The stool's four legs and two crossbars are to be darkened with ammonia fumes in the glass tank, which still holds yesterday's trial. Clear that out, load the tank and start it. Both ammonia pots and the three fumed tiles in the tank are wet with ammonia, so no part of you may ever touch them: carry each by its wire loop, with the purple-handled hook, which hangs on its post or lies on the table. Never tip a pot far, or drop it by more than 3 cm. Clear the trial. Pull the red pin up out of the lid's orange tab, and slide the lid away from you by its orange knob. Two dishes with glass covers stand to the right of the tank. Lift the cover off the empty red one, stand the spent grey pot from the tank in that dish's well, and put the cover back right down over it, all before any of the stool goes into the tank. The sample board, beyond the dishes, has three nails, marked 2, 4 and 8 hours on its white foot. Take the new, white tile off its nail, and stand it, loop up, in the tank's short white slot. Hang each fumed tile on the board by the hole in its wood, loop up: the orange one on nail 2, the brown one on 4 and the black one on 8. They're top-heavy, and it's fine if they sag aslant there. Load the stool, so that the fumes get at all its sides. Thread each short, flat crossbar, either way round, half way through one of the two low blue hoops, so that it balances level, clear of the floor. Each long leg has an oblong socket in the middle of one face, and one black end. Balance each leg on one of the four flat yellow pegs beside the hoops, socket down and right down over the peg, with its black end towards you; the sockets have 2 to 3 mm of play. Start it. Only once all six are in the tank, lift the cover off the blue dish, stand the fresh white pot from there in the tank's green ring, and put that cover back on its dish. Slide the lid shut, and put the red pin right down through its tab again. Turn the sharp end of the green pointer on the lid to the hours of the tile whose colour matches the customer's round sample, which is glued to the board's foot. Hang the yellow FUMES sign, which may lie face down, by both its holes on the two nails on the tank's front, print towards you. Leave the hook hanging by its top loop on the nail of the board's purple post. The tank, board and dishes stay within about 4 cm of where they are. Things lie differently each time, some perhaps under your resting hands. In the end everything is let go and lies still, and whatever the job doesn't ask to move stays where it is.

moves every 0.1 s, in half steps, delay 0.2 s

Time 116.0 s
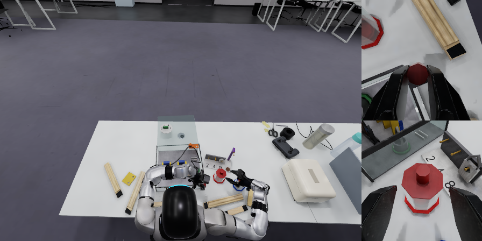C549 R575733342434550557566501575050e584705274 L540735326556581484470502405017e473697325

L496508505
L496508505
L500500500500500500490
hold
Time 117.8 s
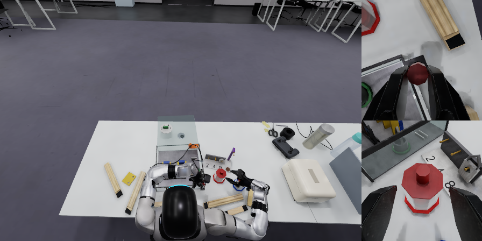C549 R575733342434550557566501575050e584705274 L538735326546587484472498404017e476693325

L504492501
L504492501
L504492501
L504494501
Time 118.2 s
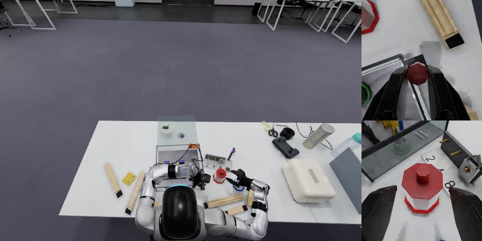C549 R575733342434550557566501575050e584705274 L538735326546587484472497404017e476693325

L504494501
L503496503
hold
hold
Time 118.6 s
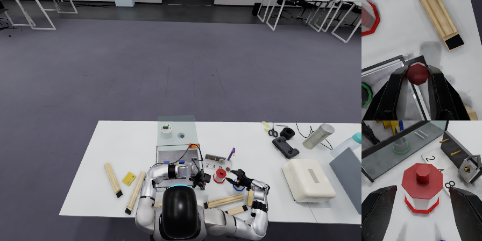C549 R575733342434550557566501575050e584705274 L538734327547587484472497404017e476693325

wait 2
L500500500
L500498500
L500502500
L500506500
L500510500
L500514497
L498518499
L500520500
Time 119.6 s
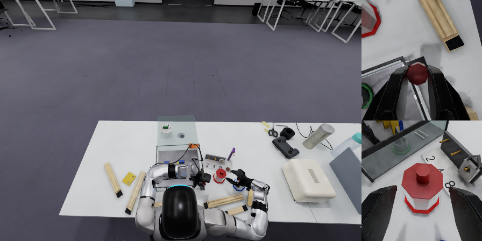C549 R575733342434550557566501575050e584705274 L539734326547587484472497404017e476693325

L499518502
L499518502
L500520500
L499518502
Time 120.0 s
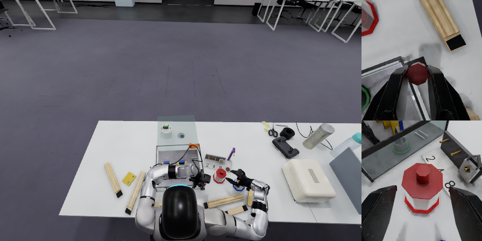C549 R575733342434550557566501575050e584705274 L539737326547587484472497404017e476694325

L500518500
L500520500
L499518502
L499512502
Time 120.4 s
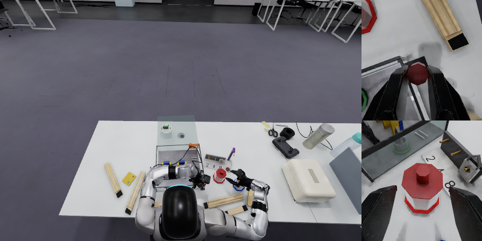C549 R575733342434550557566501575050e584705274 L539739326547587484472497404017e476696325

L498508499
L498506499
L498506499
L498504499
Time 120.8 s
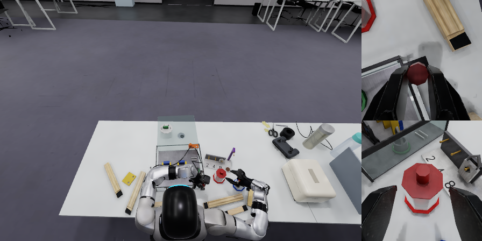C549 R575733342434550557566501575050e584705274 L539740327547587484472497404017e476696325

L498504499
L498504499
L498504499
L500500500
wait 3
L500500500500500500524
L500500500500500500524
L500500500500500500519
hold
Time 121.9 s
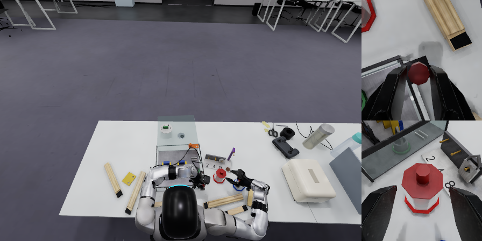C549 R575733342434550557566501575050e584705274 L539741327547587484472497404029e476696325

hold
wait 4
L492482503
L481464507
L476450506
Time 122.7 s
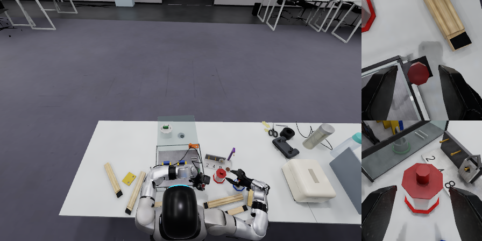C549 R575733342434550557566501575050e584705274 L538740327547587484473497404040e475696325

L477448499
L485464495
L495482493
L501494493
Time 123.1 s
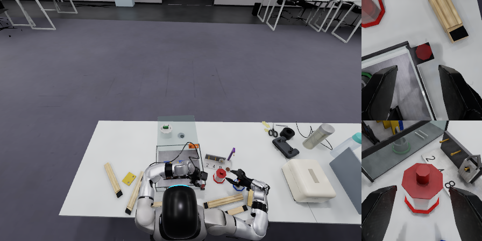C549 R575733342434550557566501575050e584705274 L534733329547587486473499404040e472692326

L501494496
L501494496
L501494496
L501496498
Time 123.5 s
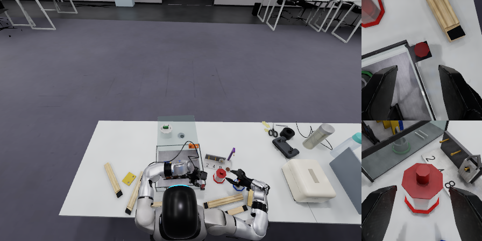C549 R575733342434550557566501575050e584705274 L534732329547587485473498404040e472691326

hold
hold
hold
R492508506 L500480500500500500472
R485518514 L500460500500500500472
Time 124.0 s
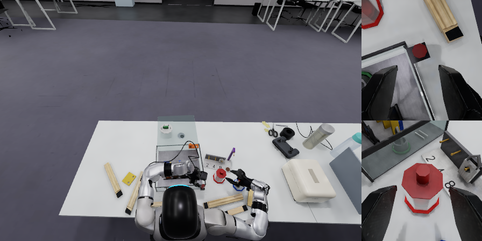C549 R575733342434550557566501575050e584705274 L534732328547587484472498404040e471690326

R477524520 L487454512501488490485
R476528519 L472460523501476477500
R479526516 L456472536502472473500
R481524513 L449478541504476474500
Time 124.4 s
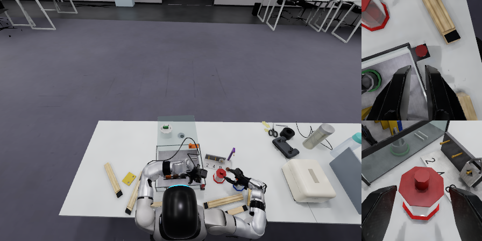C549 R572735345434549557566500575050e584706276 L532726330551585487476499403013e469688326

R482520511 L452484541504480480500
R482520511 L454488542504484480500
R484518513 L452490543504484480500
R484518513 L446492551504484480500
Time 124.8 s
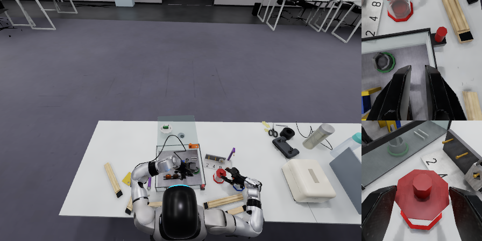C549 R569739347434550557566501575050e583709278 L523722338564577498493502400013e456693323

R491514508 L464492535505490485500
R495510503 L463496537505488485500
R497504500 L454500545504484483500
L441500557504480480500
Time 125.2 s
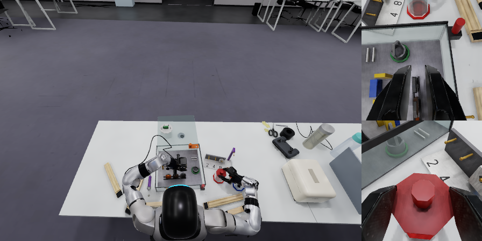C549 R567741349434550556565501576050e582710279 L514721345571570504502504400013e446696319

L462496541505486485500
L461498540505486485500
L452502543504484483500
L440504554506478481500
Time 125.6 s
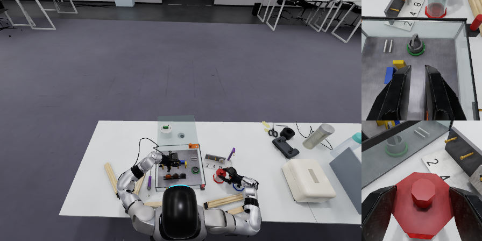C549 R567742349434550556566501576050e582710279 L506721353577562513513504401013e441699314

L439500559507478480500
L442500556507478480500
L444500550506480481500
L461500533503486487500
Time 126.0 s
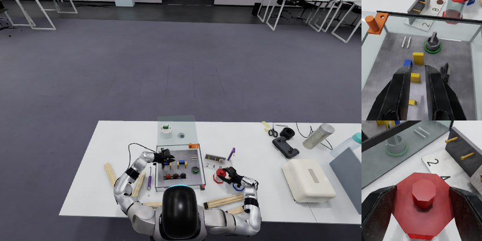C549 R567742349434550556565501576050e582710279 L496722362582552524526503404013e437702310

L468500528503488490500
L472502523502490491500
L473502522502490491500
L477502517501492493500
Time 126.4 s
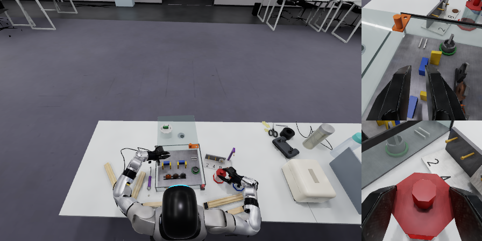C549 R567742349434550556565501576050e582710279 L489722368583545532535502406013e437704309

L480504514501494493500
L484504513500494494500
L485504511501494496500
L487504510500496497500
